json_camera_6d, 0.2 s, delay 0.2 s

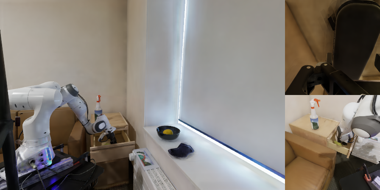R -249 503 1347, 41 90 11, -9 -8 99, 73. Camera 542, 2 -99 -14
{"arm": {"position": [-0.249, 0.503, 1.347], "rotation": [-0.907, 0.418, -0.044, -0.087, -0.085, 0.993], "gripper": 0.073}}

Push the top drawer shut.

{"arm": {"position": [-0.248, 0.407, 1.325], "rotation": [-0.852, 0.358, -0.381, -0.408, 0.001, 0.913], "gripper": 0.073}}
